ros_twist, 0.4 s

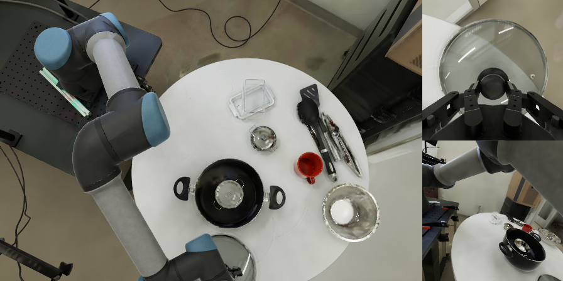R 736 -415 63, 0 1 -100, -69 -72 -1, 44. Camera 624 -240 1179, -10 21 -97, 91 41 0

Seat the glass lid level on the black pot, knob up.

twist: {linear: {x: -0.001, y: 0.002, z: 0.082}, angular: {x: 0.00, y: 0.01, z: 0.00}}
gripper: {position: 0.004}
